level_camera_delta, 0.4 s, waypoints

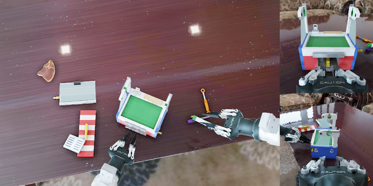R 208 978 287, -74 58 34, 38 -6 92, 30. L -24 1107 268, 37 44 82, 91 -1 -41, 16. Camera 1148, 0 93 36, 100 0 0

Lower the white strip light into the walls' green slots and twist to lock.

R492525513511516501501 L459452482496514507499
